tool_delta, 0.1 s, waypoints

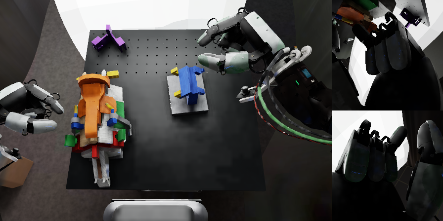R 62 458 327, -99 -16 -1, 0 7 -100, 19, tips 40 94 67, 43 52 75, 23 76 1, 39 72 -12, 53 71 -25. L -272 579 231, 97 -21 -10, 16 29 94, 24, tips 33 -98 75, 36 -51 82, 15 -76 10, 30 -76 -4, 44 -76 -15. Camera 700, -2 92 39, 100 3 0

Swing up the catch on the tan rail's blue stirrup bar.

R501500499500500500506t500499500i500501499 L502502509500499500506t500500500i500500500
